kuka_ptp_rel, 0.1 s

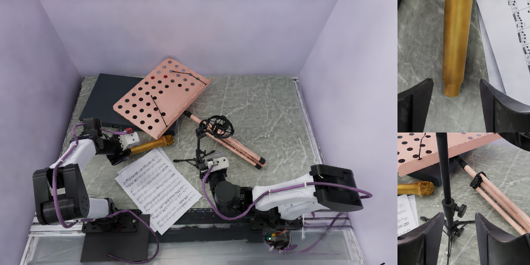R joints 86 72 23 44 71 1, 179 -47 190, 97 26 -3, 26 -96 5, 40. L joints 10 78 39 -31 33 74, 273 286 54, 37 -50 -78, -90 -38 -18, 57. Camera -178 7 959, 51 -3 -86, -2 -100 2

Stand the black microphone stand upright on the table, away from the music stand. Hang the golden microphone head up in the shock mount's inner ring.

R: PTP_REL {A1 -0.08, A2 0.60, A3 0.69, A4 0.15, A5 -0.12, A6 -0.05}
R: GRIP(39.8)
L: PTP_REL {A1 -0.21, A2 0.25, A3 0.07, A4 -0.19, A5 -0.02, A6 0.55}
L: GRIP(56.5)
